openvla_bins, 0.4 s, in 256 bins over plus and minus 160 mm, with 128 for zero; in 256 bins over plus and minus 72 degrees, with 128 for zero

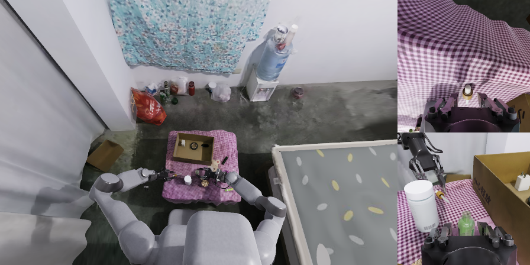R -16 301 1427, -83 -3 56, 33 -84 44, 46. L -180 325 1438, 66 15 74, -30 -85 44, 34. Camera 1446, 2 -46 -89

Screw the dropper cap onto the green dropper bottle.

128 128 129 128 128 128 100 129 127 129 128 128 128 66
